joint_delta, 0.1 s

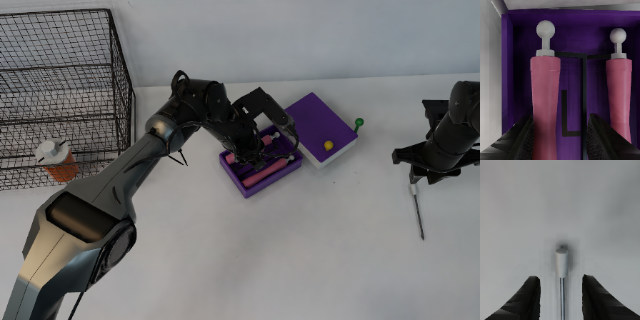R joints -9 112 -75 0 56 -5, 371 -356 57, 1 0 -100, -8 -100 0, 25. L joints -32 144 -126 -20 58 37, 450 -55 42, 12 -37 -92, -88 -47 8, 30. Camera 10 -6 783, 49 -3 -87, -6 -100 0

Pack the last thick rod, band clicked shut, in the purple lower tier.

R500500500500500500499 L503513512487479512489
